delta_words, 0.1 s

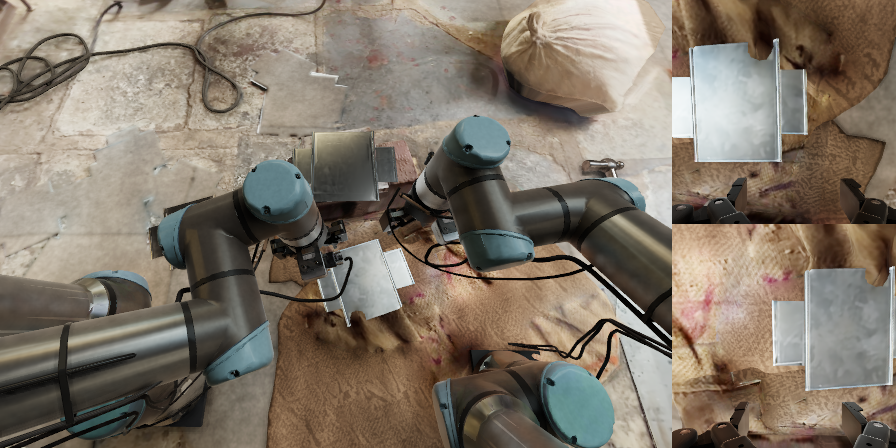R 149 628 252, -11 99 2, -96 -10 -27, 78. L -49 623 198, 8 99 8, -96 9 -26, 77. Camera 780, -1 93 38, 100 1 0

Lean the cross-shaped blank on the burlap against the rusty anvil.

R left 11 down 37 near 10 tipnear 3 ccw 2 tipright 1 L right 23 down 39 near 9 tipnear 3 ccw 2 tipright 1 open 1
